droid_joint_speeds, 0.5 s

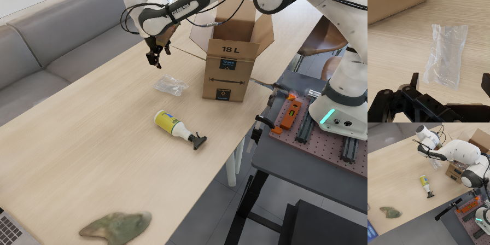R joints 5 63 7 -56 -19 104 14, 718 54 186, -20 -25 -95, -6 97 -25, 84. Camera 161 834 848, 33 -57 -75, -86 -51 1

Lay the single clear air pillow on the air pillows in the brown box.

[0.04, 0.09, 0.00, 0.02, -0.03, 0.08, -0.02, 0.00]
